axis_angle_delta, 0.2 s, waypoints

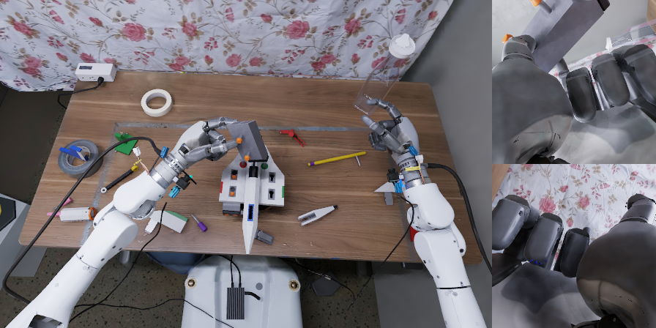R 594 -302 332, 44 89 12, -87 40 28, 61, tips -46 -133 235, -43 -206 237, -13 -144 135, 8 -147 132, 28 -154 129. L 485 24 383, -19 -96 21, 93 -25 -27, 33, tips -61 145 225, -61 189 226, -25 147 126, -5 154 128, 13 161 121. Camera 149 4 947, 43 0 -90, 2 -100 1

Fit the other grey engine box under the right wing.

right position: 0.0 0.0 0.0; gripper: 6.3; thumb: 0.0 0.0 0.0; index: 0.0 0.0 0.0
left position: -4.7 0.8 2.6; rotation: -0.42 -0.32 -0.85 4.7; gripper: 0.0; thumb: 0.0 0.0 0.0; index: 0.0 -0.1 0.0
